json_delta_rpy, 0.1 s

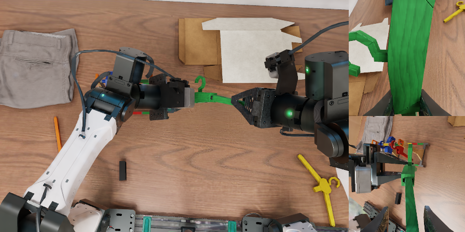R 261 -82 359, 37 63 -68, 26 -78 -58, 32. L 304 24 237, 20 -82 -54, -97 -8 -24, 22. Camera 48 39 921, 29 2 -96, 6 -100 0

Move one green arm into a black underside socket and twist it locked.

{"right": {"position": {"x": 0.2, "y": -0.3, "z": 0.1}}, "left": {"grip": 0.07}}
